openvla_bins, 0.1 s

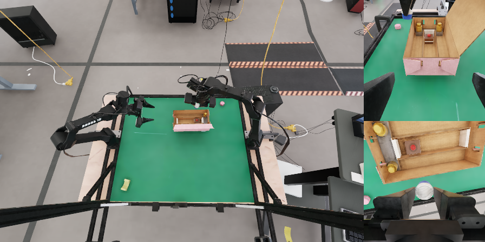R 96 -99 997, -17 32 93, -98 -16 -12, 33. L -177 -46 947, 93 14 35, 2 91 -41, 79. Camera 1027, -1 -41 -91

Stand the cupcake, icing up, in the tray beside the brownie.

119 143 126 125 130 120 98 128 128 128 128 128 128 254
